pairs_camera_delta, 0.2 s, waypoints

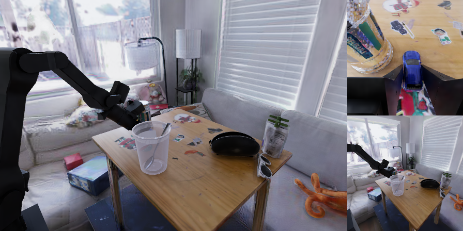R -121 65 794, 54 47 70, 65 29 -70, 26. Camera 402, -1 -92 -39

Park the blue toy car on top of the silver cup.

position x=+0 y=-15 z=-7 rotation rx=+0.2 ry=+0.5 rz=-0.4 grip=-7
